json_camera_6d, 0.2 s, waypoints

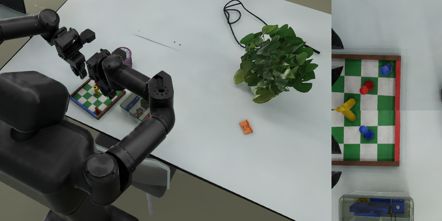R -249 -68 1374, -1 52 86, 79 53 -31, 23. L -390 -163 1429, 0 51 86, 79 53 -31, 23. Camera 1236, 0 -51 -86
{"right": {"position": [-0.249, -0.068, 1.374], "rotation": [0.613, -0.675, 0.410, 0.790, 0.528, -0.313], "gripper": 0.023}, "left": {"position": [-0.390, -0.163, 1.429], "rotation": [0.616, -0.676, 0.404, 0.787, 0.532, -0.311], "gripper": 0.023}}

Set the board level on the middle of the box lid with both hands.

{"right": {"position": [-0.250, -0.064, 1.383], "rotation": [0.612, -0.677, 0.409, 0.791, 0.528, -0.310], "gripper": 0.024}, "left": {"position": [-0.391, -0.158, 1.439], "rotation": [0.617, -0.677, 0.402, 0.787, 0.534, -0.309], "gripper": 0.024}}
